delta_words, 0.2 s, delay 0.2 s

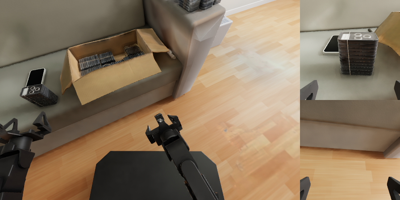R 39 530 186, -28 57 77, 88 -15 44, 99. L -475 444 175, -28 11 95, 96 -1 28, 99. Base. Camera 520, 0 87 50, 100 0 0

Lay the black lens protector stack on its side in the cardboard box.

R right 0 tipaway 0 L left 2 down 3 away 9 tipaway 0 B500500500
